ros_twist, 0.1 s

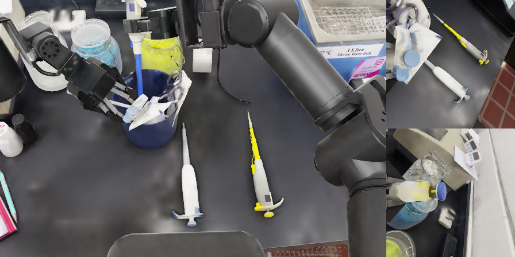R 643 105 225, 41 77 -49, 65 -62 -44, 20. L 459 108 181, -7 -58 -81, -72 59 -36, 28. Camera 6 -1 864, 52 -2 -86, -1 -100 2

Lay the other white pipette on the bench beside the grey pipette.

right_twist: {linear: {x: -0.016, y: -0.002, z: 0.207}, angular: {x: 0.00, y: -0.67, z: -0.02}}
right_gripper: {position: 0.000}
left_twist: {linear: {x: -0.095, y: -0.015, z: 0.193}, angular: {x: -0.04, y: 0.19, z: -0.04}}
left_gripper: {position: 0.000}
